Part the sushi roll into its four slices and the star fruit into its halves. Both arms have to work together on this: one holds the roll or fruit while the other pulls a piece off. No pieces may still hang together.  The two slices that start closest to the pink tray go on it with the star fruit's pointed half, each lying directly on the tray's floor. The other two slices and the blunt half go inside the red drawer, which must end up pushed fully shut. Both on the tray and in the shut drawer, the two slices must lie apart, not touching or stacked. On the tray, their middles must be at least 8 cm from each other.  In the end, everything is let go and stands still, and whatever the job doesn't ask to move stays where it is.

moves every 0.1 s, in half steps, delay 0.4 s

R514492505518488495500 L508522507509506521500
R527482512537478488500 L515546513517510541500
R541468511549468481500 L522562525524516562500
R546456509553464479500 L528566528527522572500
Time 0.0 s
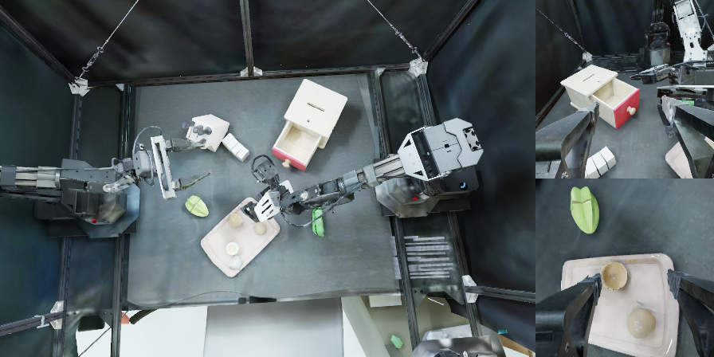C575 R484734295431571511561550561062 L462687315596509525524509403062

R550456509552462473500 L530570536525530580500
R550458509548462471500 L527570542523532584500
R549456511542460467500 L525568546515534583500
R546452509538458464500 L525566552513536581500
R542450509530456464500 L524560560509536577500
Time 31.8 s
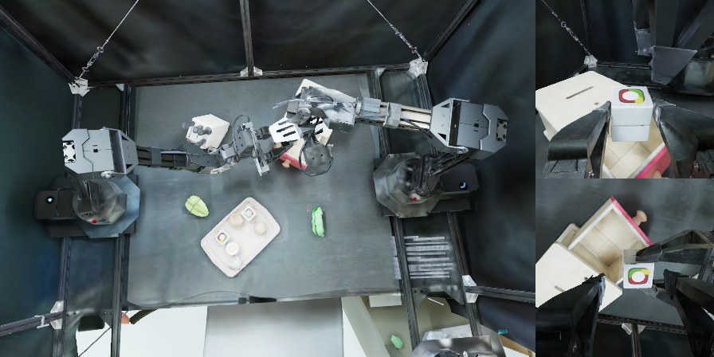C575 R517704335500600501406501466055 L515712338594499533533500406036

R500536504
R502524504
R502522504
R502522504
R502520504
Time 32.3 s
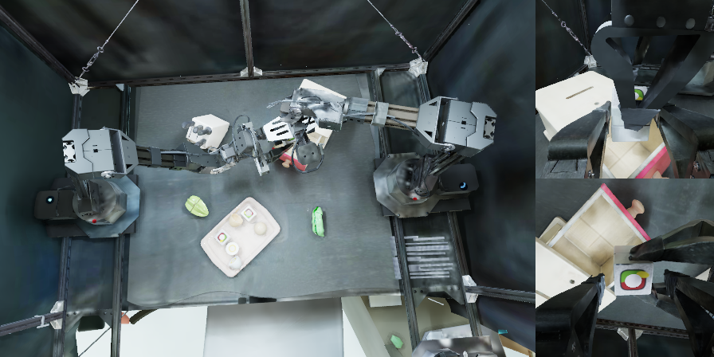C575 R514712338499600501406499466056 L515712338594499533533500406036

R502514504
R502508502
R500504500
hold
hold
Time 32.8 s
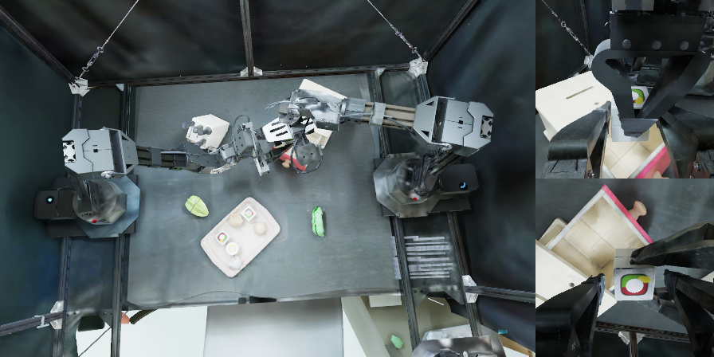C575 R514714338500600501406501466056 L515712338594499533533500406036

hold
hold
R500500500500500502464
R500500502500500502464
R500500500502500500478
R502498500502500500485
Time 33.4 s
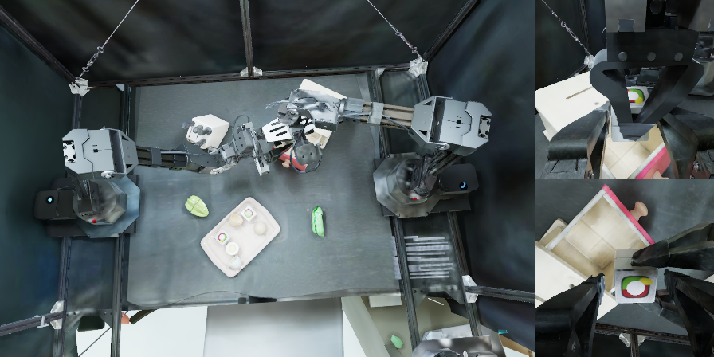C575 R514715338501600500406501466056 L515712338594499533533500406036

R502498500502500500485
R500500500500500500485
L500500500500500500514
L498500502500498500511
L500500498500500500508
L500498500
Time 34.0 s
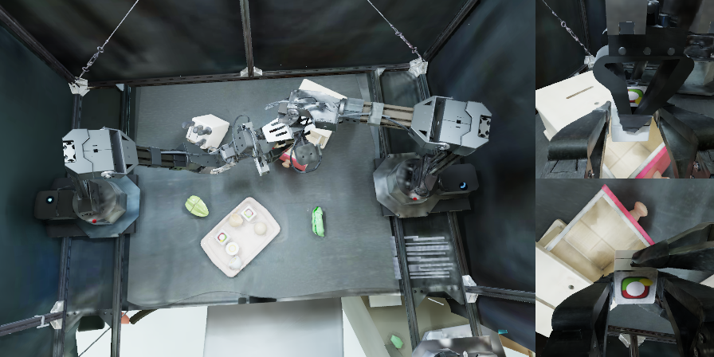C575 R514715338501600500406501466036 L515712338594500533533500406036

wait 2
R500486500
R500474498
R498462498
R494456498
R492468499
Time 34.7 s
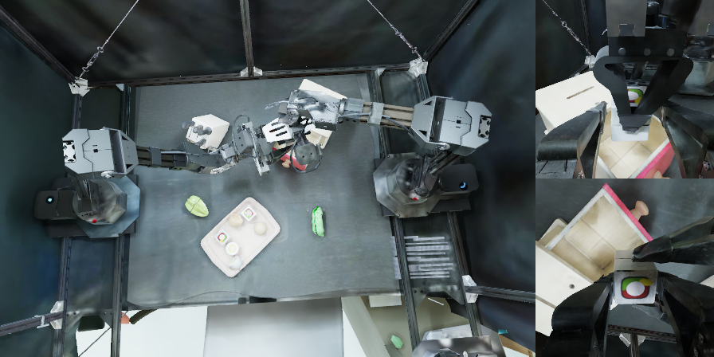C575 R515715338501600500406502466036 L515712338594499533533500406046

R492478499
R492486501
R492488499
R492488499
R494488500
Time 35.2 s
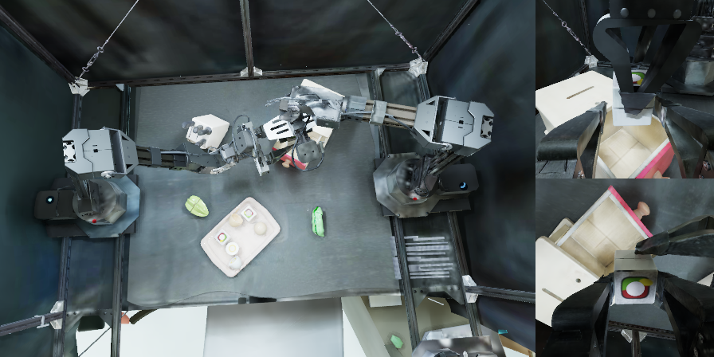C575 R515711338503600500406503466036 L515712338594500533533500406046

R496490500
R496494500
R498496502
hold
hold
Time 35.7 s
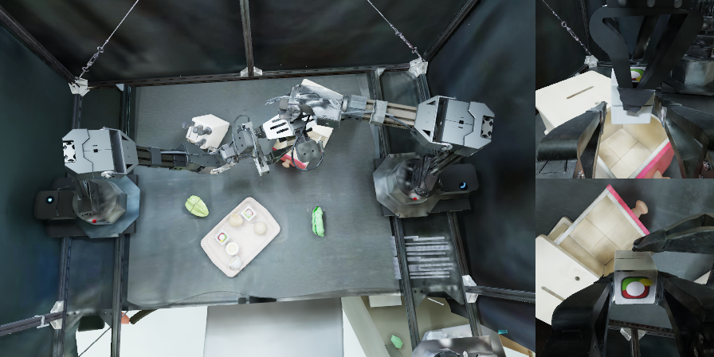C575 R515710338502600500406502466036 L515712338594500533533500406046

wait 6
L500500498500500500473
L500500498500500500473
L500500498500500500483
L500500500500500500483
L500500500500500500483
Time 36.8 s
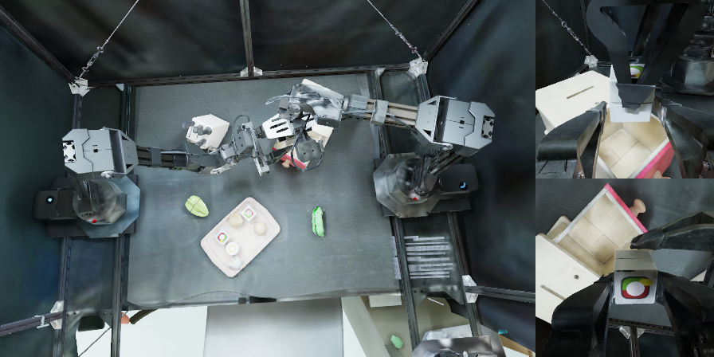C575 R514709338501600500406501466036 L515712338594500533533500406042

R500482500
R500462498
R504464502508520497490
R508480507514538493490
R514514505525558490490 L483508479
R516542505531570488490 L464516462498502500490
R520564505537572490490 L440524430500508498490
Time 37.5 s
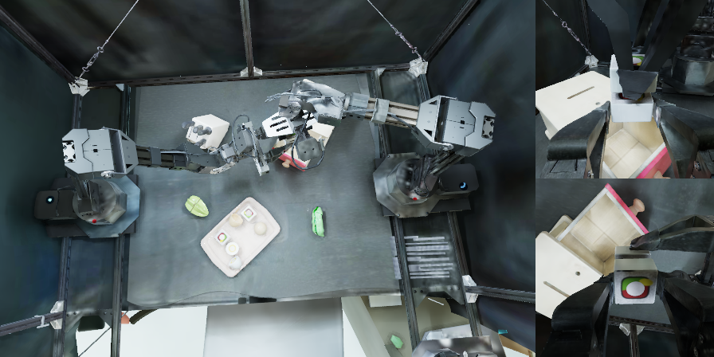C575 R515706338501600501405502468036 L515712339594499533533500406037

R522574505539570490490 L423528413500512496490
R522570505536560494490 L412532404500514496490
R520564505534552496490 L410536404500514498490
R514544505522530495490 L425530421502512500490
R510528501510510495490 L440526438502510500490
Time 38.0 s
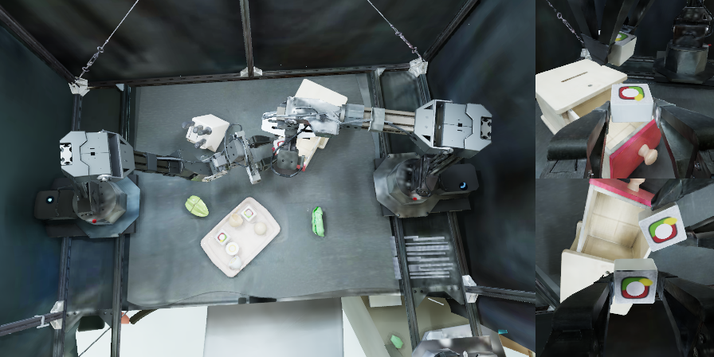C575 R517709340510598520403506522036 L507717331595501531531500405037

R508518501502500494490 L466512466
R508516499500498494490 L483506487
R506516496500498494490 L492508497
R506516496 L494506500
R504512498 L496508500
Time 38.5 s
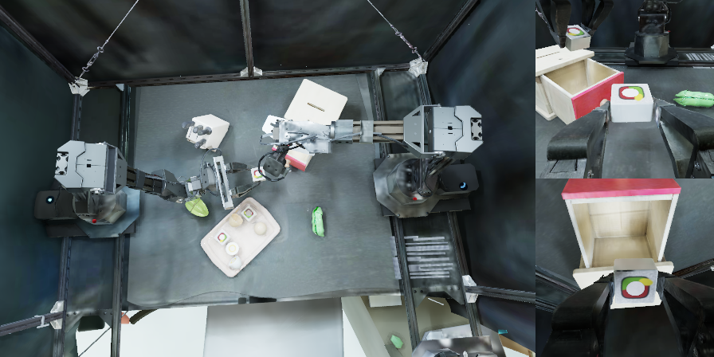C575 R520716342517593533413498550036 L492724313598500522522500402037

R502506498 L496504500
L496506500
L498504500
hold
L500504500
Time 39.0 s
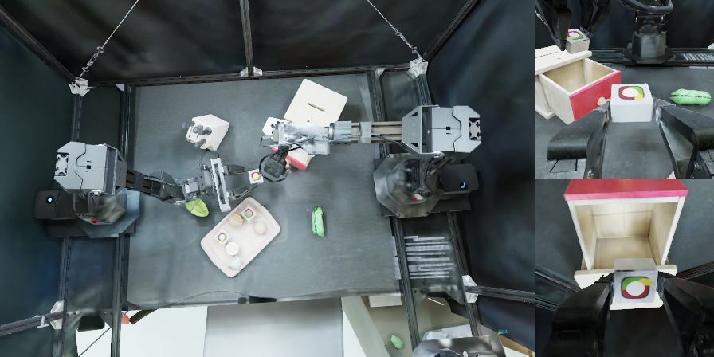C575 R520718341519592533413500549036 L491724312598499521521500402037

hold
L500504500
hold
L500504500
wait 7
R508522507
R513542515
R520570525
R526588534
R526594538
R524592538
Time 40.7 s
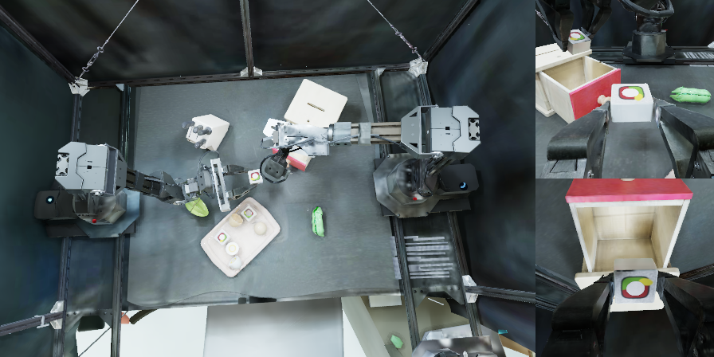C575 R521720341519592533413501548036 L490724312598500521521500402037

R518578533
R514566529
R510552525
R511546523
R507528514
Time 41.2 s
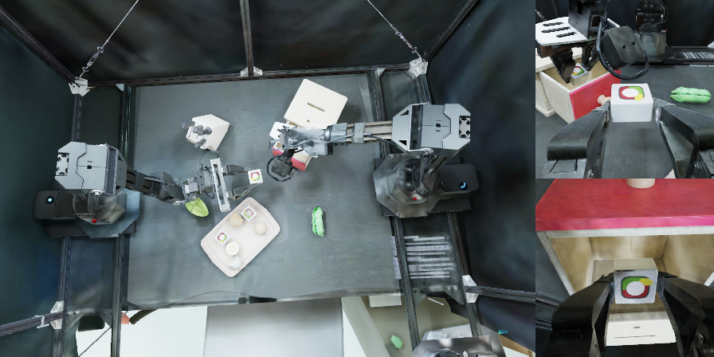C575 R525738347519592533412500548036 L490724312598500521521500402037

R505514510
R504506504
R504502506
R506504504
R504502504
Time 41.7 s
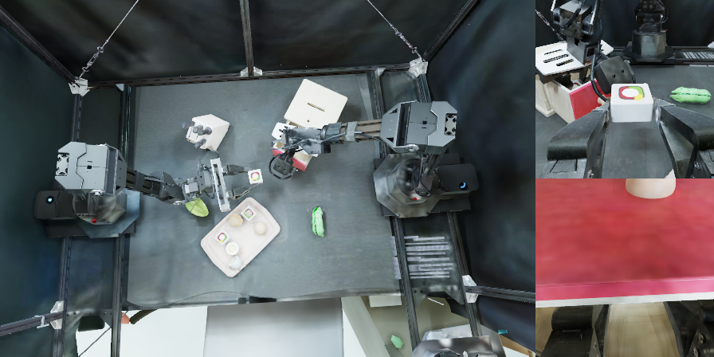C575 R527747351519592533412500548036 L490724312598500521521500402037

R504502504
R502500504
hold
hold
hold
hold
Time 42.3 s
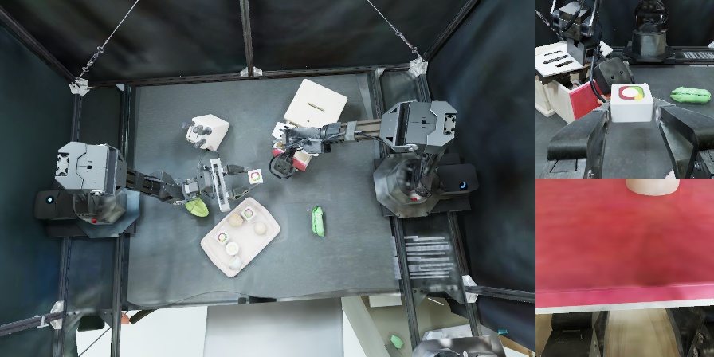C575 R527748352519592533413501549036 L490724312598500521521500402037

R500500500500500500514
R500500500500500500507
hold
hold
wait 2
R495476492
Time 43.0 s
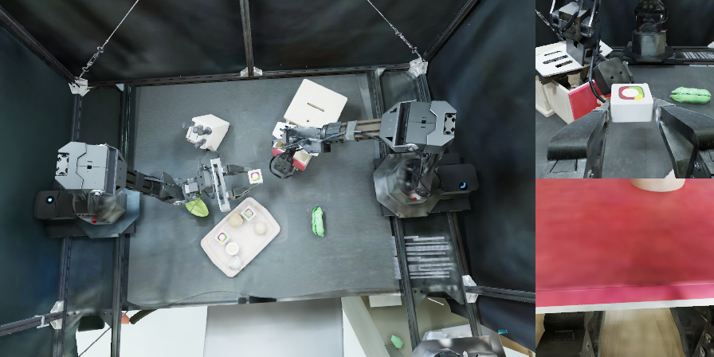C575 R527748352519592533413501549043 L490724312598500521521500402037

R491454483
R480414471
R467384458502496504500
R457374447498490506500
R454376443492486505500
R434400430476462506500
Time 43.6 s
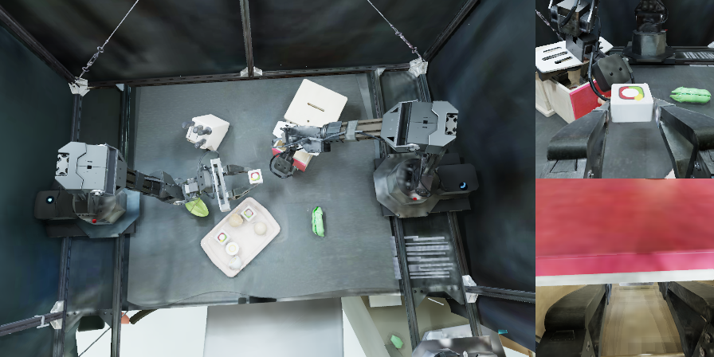C575 R528745351522592533414502550043 L490724312598500521521500402037

R417424417461440508500
R404444408453424511500
R400454403451418515500
R398468399461430514500
R398474399471446512500
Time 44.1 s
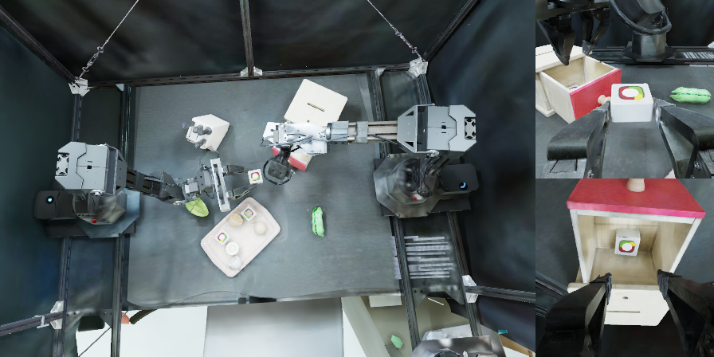C575 R519723340517595527407507536043 L490724312598500521521500402037

R408488406483468509514
R419500417492486505514
R447518445496494504508
R470532466
R483538483
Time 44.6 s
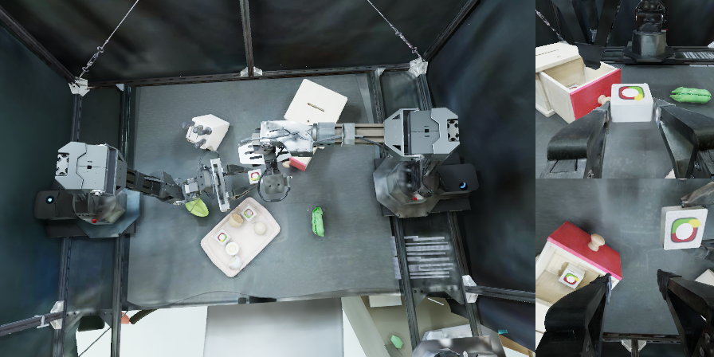C575 R499717321503600503401504484045 L490724312598500521521500402037

R493542488
R499528488
R499510488
R499498488
R501498488
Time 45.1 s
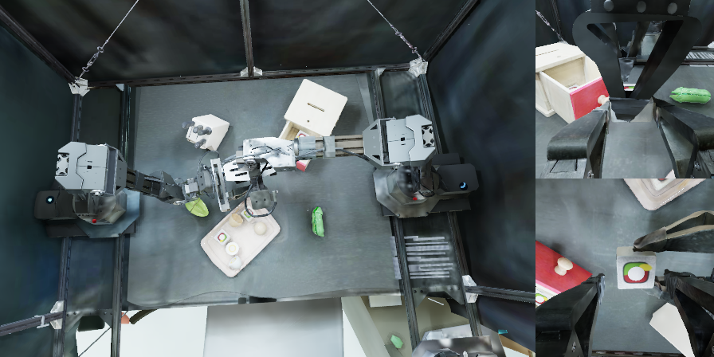C575 R490723314502600501402502479056 L490724312598500521521500402037

R501498488
R501496488
R501496490
R498496494
R498496496
R498494498
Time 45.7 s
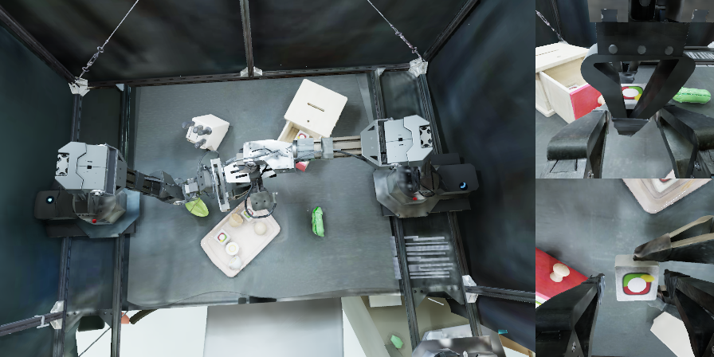C575 R490726313502600501402502479056 L490724312598500521521500402037

R498496500
hold
R498496500
R500496502
R500496500
R498496500
hold
R500496500
R498496500
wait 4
R500496500500500502464
R498498500500500502464
R500500500500500500478
R502502500500500500485
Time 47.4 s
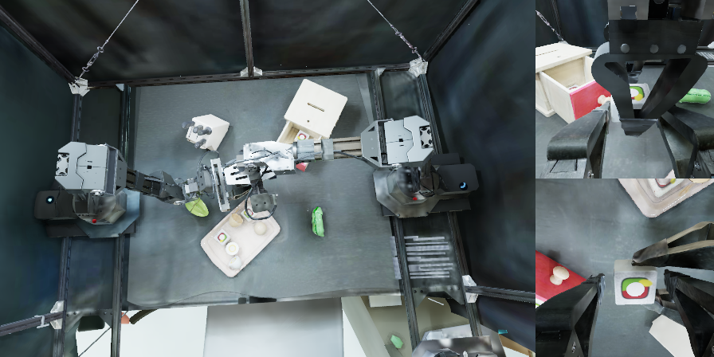C575 R490726312502600500402502479056 L490724312598500521521500402037

R500502500500500500485
R500500500500500500485
L500500500500500500514
L498500498500500500514
L500500500500500500510
hold
